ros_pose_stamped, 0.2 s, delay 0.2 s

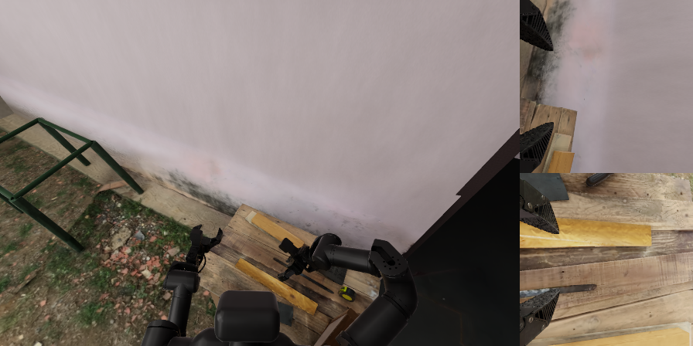R 409 -138 83, 16 40 -90, 87 -49 -7, 79. L 594 237 154, 95 -11 -28, -12 -99 -1, 95. Camera -63 -33 1232, 70 2 -71, 5 -100 2
right_pose: {position: {x: 0.4088, y: -0.1381, z: 0.0826}, orientation: {x: -0.847, y: -0.483, z: -0.174, w: 0.138}}
right_gripper: {position: 0.0786}
left_pose: {position: {x: 0.5936, y: 0.2369, z: 0.1543}, orientation: {x: 0.798, y: -0.053, z: 0.599, w: 0.032}}
left_gripper: {position: 0.0946}

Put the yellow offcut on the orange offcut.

right_pose: {position: {x: 0.3780, y: -0.1344, z: 0.0748}, orientation: {x: -0.846, y: -0.486, z: -0.169, w: 0.143}}
right_gripper: {position: 0.0798}
